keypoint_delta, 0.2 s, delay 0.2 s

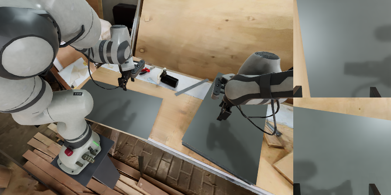R 384 596 404, -4 100 3, 44 -1 90, 88. L -109 592 605, 4 100 -4, -45 -2 -89, 88. Camera 744, 0 76 65, 100 0 0

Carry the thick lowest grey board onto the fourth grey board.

R381501467481500514516501492 L398503573483499507519499484
